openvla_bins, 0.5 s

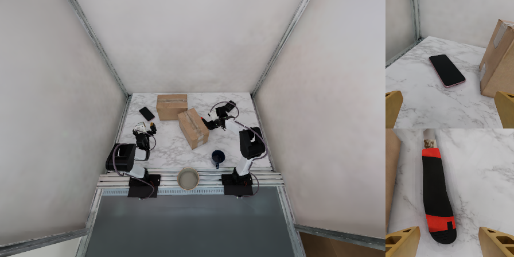R 154 -38 1082, -27 4 96, 85 -47 25, 60. L -344 -21 999, -22 -77 60, 96 -27 1, 93. Camera 984, 1 -49 -87

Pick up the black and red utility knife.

120 122 130 127 123 122 159 128 128 128 128 128 128 255
